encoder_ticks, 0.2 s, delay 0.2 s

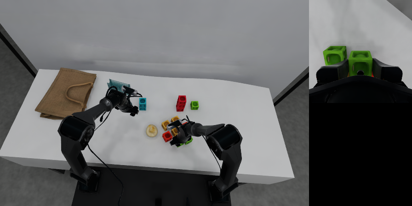R joints 30 110 -44 2 24 1, 239 -134 72, 5 4 -100, -53 85 0, 44. L joints -21 104 -66 2 42 -1, 359 164 175, 24 -9 -97, 36 93 0, 66. Camera -121 2 1101, 50 2 -86, 7 -100 2
2391,3294,1546,2068,2325,2061,44,1808,3235,1299,2066,2530,2037,66

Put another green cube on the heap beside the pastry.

2398,3340,1557,2076,2270,2063,28,1808,3235,1299,2066,2530,2037,67
